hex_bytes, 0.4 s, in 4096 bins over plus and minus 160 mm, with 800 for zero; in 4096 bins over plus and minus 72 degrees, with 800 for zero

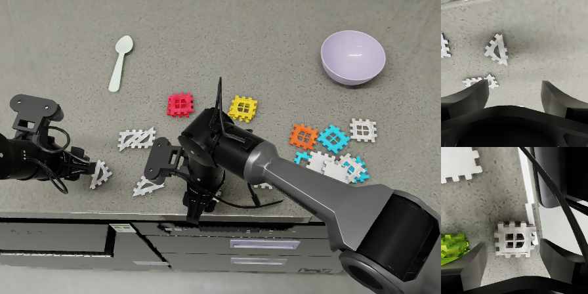R -47 677 254, -10 99 -4, -25 -6 -97, 65. L -298 624 291, 14 89 43, -98 5 22, 62. Camera 715, -3 89 45, 100 3 0

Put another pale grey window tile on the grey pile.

BF54DD71180E8099FE39F80080080080080080044D
